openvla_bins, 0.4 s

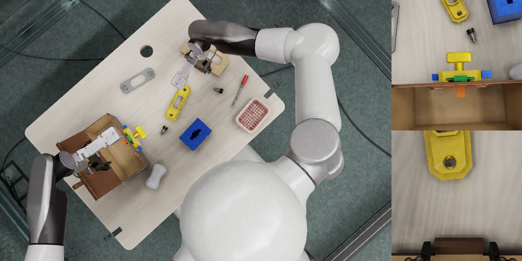R 7 -242 1410, -6 15 99, -82 -56 3, 69. L -308 77 1234, 21 -9 97, 58 81 -5, 69. Camera 1421, 0 -6 -100

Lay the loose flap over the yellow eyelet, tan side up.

127 130 137 128 128 128 255 128 128 128 128 128 128 254
